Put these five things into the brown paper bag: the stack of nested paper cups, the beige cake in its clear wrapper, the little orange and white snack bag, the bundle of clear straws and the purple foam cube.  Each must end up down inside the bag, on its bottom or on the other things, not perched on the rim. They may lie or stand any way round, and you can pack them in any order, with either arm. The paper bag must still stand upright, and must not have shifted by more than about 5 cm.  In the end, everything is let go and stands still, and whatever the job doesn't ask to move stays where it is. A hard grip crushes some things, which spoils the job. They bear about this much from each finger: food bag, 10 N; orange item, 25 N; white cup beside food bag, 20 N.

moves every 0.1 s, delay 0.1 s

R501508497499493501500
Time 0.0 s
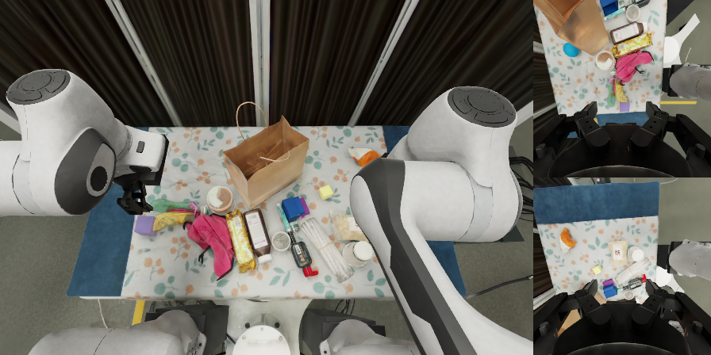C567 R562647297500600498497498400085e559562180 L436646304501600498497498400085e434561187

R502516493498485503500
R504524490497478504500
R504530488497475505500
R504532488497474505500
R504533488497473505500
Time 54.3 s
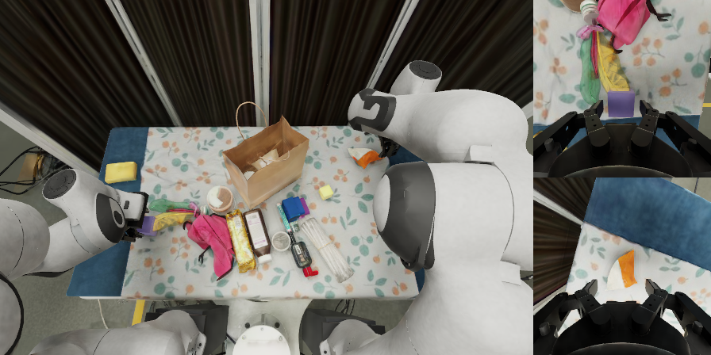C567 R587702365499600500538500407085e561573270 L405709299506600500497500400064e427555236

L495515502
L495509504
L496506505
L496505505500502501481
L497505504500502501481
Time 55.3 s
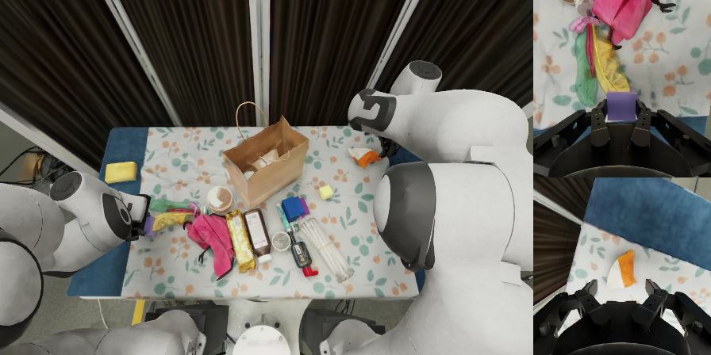C567 R587702364499600500538500407085e561573270 L404712300506600500495500400046e427556242

L499504500
L499504500
L499504500
L499504500
L499493500
L499481500
L499470500
L499460499
L498465497
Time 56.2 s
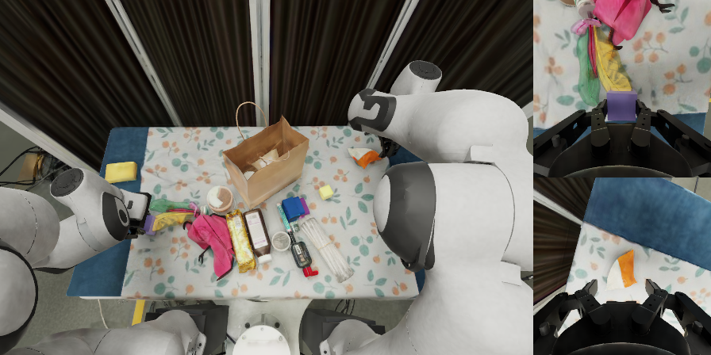C567 R587702364499600500538500407085e561573270 L404708301504600499493500400046e427555238

L498474494
L498485492
L499492490
L499496489
L499496489
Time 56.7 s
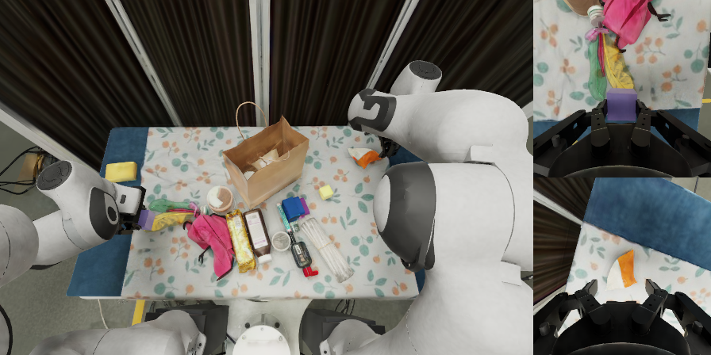C567 R587702364499600500538500407085e561573270 L404703302505600501494501400046e427554230

L500496491
L500496494
L501496496
L501498498
hold
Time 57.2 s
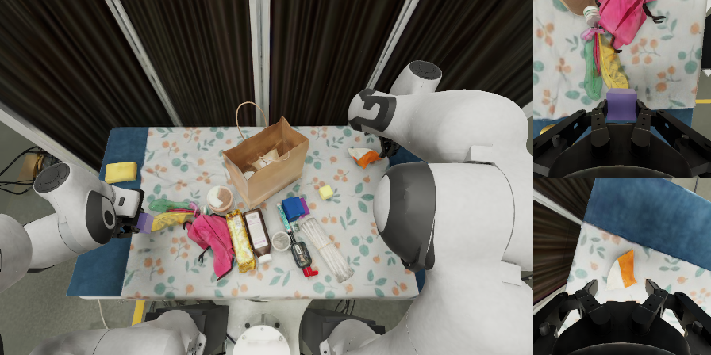C567 R587702364499600500538500407085e561573270 L403702300505600500495500400046e427554228

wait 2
L499501501
L499501501
L499501501
L499501501
L499501501
L499501501
L499501501
L499501501
L499501501
L499501501
L499501501
L499501502
L499501502
L499500502
hold
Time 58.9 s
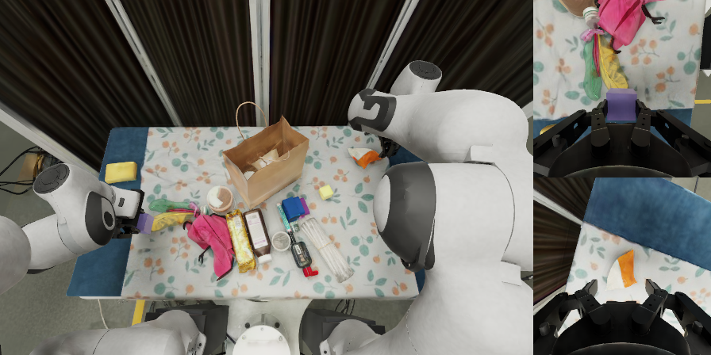C567 R587702364499600500538500407085e561573270 L404702300505600500495500400046e427554227

hold
hold
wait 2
L501477500
L501453501
L510435503500503499500
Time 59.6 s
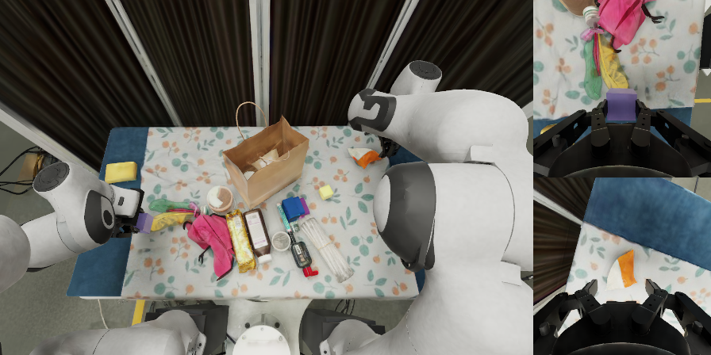C567 R587702364499600500538500407085e561573270 L403699300504600498494498400046e427554223

L519424506502506499500
L538429507502513498500
L552437507502518498500
L563447508501522498500
L569452510500525497500
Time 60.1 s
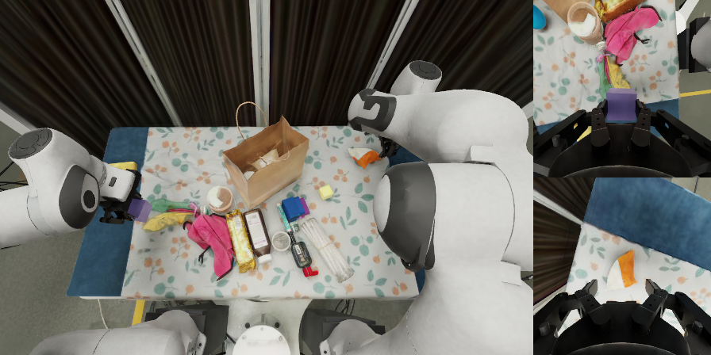C567 R587702364499600500538500407085e561573270 L414676305505600497478498402046e429555205

L571454511499526496500
L571454512499526495500
L570454513499527494500
L570455513498527494500
L570455513498527494500
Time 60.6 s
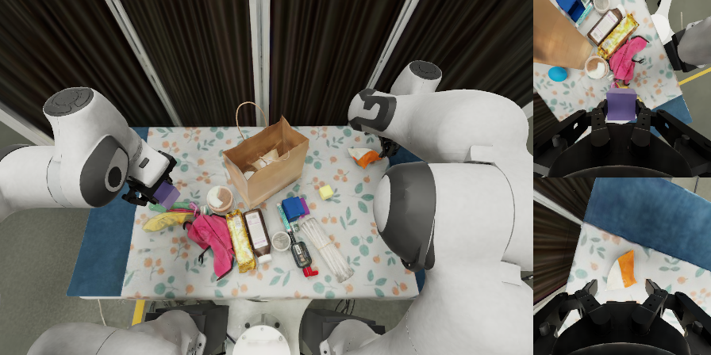C567 R587702364499600500538500407085e561573270 L439659310505600494448498415046e427556202

L570456514497527494500
L564463515497523495500
L557471516497519495500
L552477516497516495500
L537486511496511496500
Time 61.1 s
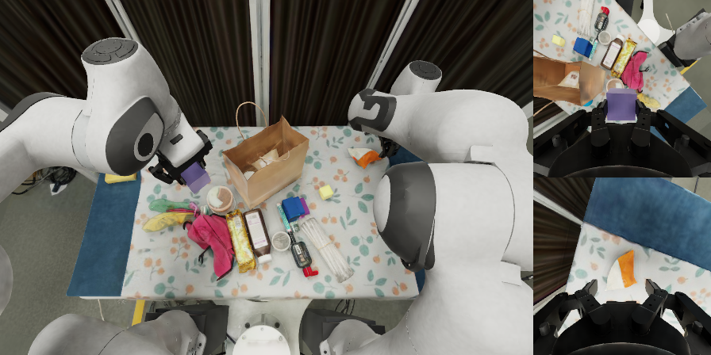C567 R587702364499600500538500407085e561573270 L460645316505600493427499432046e427555207

L536490513496509496500
L539491516497508496500
L546491519497508496500
L538493514497506496500
L539495517497505497500
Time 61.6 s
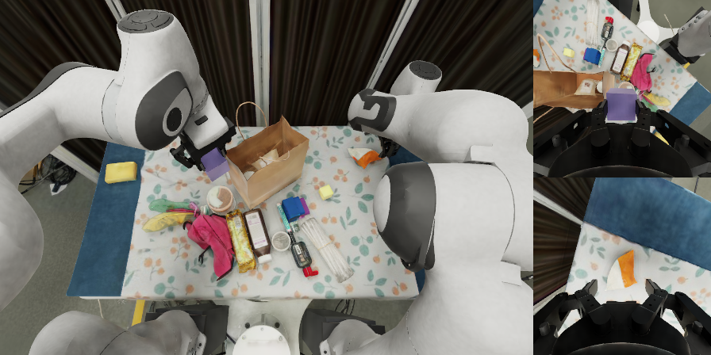C567 R587702364499600500538500407085e561573270 L470642322505599491422499438046e431553215

L540497520497503497500
L545498524497502497500
L538498519497501497500
L540499520497500497500
L542499522497499497500
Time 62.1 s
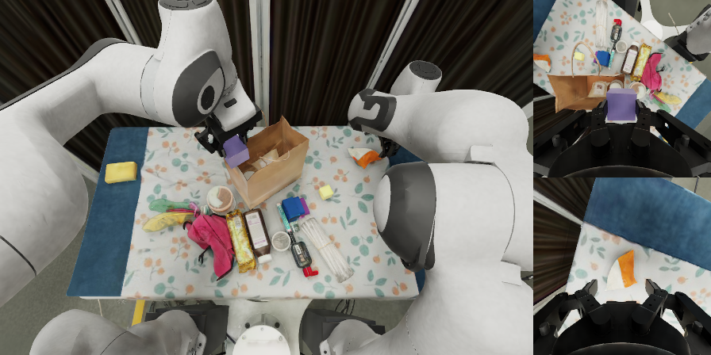C567 R587702364499600500538500407085e561573270 L482641330505599491419499441046e436553226

L546498524497499497500
L540498519497499497500
L540506519497499497500
L540514520497499497500
L533513515497499497500
